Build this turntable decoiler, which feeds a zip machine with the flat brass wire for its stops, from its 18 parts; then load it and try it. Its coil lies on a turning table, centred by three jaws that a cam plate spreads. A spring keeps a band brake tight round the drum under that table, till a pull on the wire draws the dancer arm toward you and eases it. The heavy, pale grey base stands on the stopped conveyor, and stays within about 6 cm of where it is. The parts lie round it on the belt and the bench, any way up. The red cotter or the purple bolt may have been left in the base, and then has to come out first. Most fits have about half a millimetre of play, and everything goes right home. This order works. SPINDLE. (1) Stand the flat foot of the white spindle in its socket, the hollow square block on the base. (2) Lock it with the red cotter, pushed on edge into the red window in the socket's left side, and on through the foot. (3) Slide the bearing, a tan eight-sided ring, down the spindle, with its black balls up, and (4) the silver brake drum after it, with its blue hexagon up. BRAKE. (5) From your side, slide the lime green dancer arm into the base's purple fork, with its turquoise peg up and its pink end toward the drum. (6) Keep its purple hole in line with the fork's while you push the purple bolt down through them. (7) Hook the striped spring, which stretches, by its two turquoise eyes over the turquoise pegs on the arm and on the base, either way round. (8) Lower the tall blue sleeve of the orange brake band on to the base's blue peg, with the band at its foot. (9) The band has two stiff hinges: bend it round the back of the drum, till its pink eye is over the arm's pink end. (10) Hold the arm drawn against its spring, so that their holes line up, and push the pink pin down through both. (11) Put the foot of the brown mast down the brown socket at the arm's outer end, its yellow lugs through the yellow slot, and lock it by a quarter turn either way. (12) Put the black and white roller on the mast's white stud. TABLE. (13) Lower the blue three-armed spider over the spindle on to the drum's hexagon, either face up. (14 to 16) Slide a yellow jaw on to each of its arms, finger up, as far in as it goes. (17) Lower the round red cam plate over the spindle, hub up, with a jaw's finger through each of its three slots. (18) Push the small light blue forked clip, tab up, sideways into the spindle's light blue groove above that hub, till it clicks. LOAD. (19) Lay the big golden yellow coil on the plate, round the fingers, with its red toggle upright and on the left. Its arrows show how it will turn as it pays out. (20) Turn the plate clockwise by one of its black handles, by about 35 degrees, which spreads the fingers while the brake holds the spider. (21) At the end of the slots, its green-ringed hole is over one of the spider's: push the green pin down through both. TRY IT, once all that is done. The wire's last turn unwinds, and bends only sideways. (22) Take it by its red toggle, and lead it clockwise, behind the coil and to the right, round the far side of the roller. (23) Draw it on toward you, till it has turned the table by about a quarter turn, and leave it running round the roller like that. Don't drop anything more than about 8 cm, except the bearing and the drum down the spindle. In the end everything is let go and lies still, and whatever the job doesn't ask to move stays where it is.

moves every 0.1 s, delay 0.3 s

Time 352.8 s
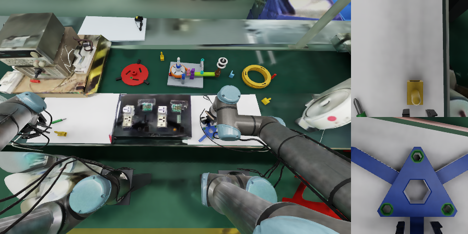C568 R549685314500600500402500481030 L334670299500600500497500400020

R500504500
R500504501
R500504501
R500504501
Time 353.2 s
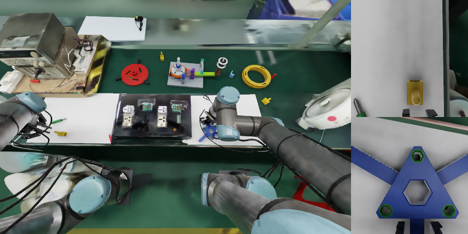C568 R549687314500600500402500481030 L334670299500600500497500400020

R500504500
R500504500
R500504500
R500504500
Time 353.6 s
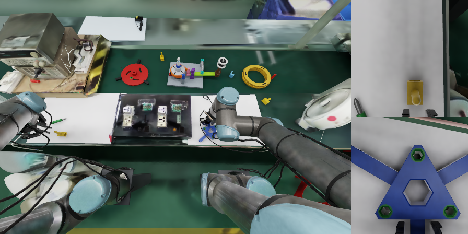C568 R549688314500600500402500481030 L334670299500600500497500400020

R500503500
R500502500500500500470
R500502500500500500470
R500501500500500500470
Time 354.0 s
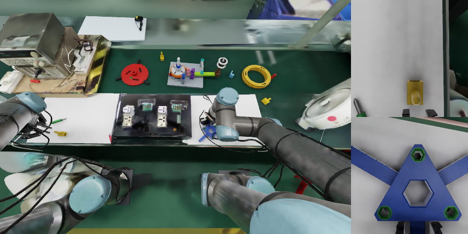C568 R549689314500600500402500481030 L334670299500600500497500400020

hold
R500500500500500500481
R500500500500500500484
R500500500500500500484
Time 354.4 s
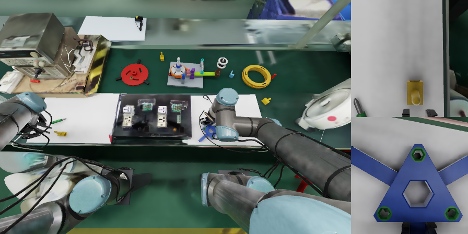C568 R549689314500600500402500481018 L334670299500600500497500400020

R500500500500500500484
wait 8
R500494500
R500488500
R500483500
R500478501
R500476501
R500480501
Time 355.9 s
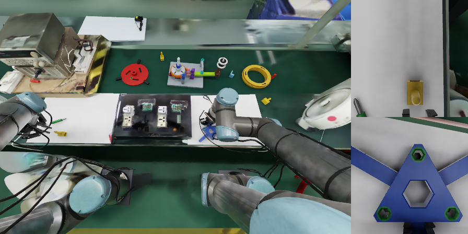C568 R549689313500600500402500481016 L334670299500600500497500400020

R500479501
R500478501
R500476501
R500476501
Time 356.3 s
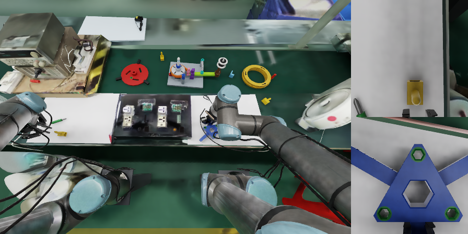C568 R549684313500600500402500481016 L334670299500600500497500400020

R500475501
R500475501
R500475501
R500480501
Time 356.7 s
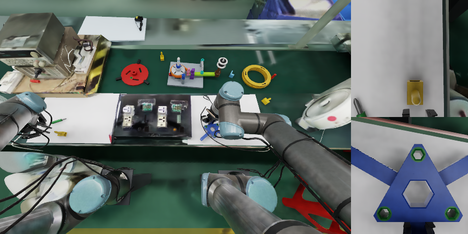C568 R549679313500600500402500481016 L334670299500600500497500400020

R500486501
R500491501
R500495501
R500497501
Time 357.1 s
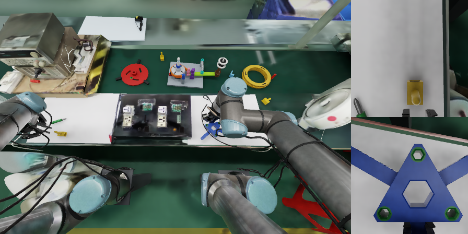C568 R549673314500600500402500481016 L334670299500600500497500400020

R500498501
R500498501
hold
hold
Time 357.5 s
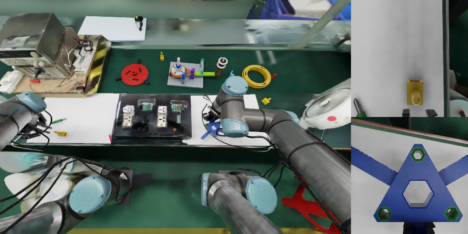C568 R549672314500600500402500481016 L333670299500600500497500400020

hold
hold
hold
R500499502500501500490
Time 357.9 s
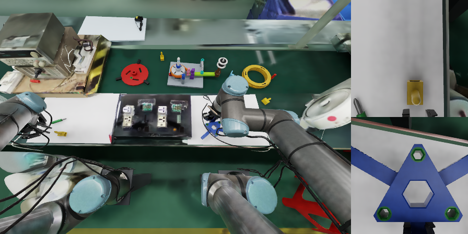C568 R549672314500600500402500481016 L333670299500600500497500400020

R499496508500503500490
R498490518500507500490
R496483531500511500490
R494476544500516500490
R492470557500520500490
R489465569500524500490
R486462578500528501490
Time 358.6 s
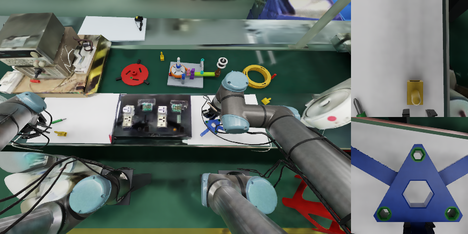C568 R548669318500600501401500486016 L333670299500600500497500400020

R482460587499531501490
R478459593499534501490
R474460597499536500490
R471462599500538500490
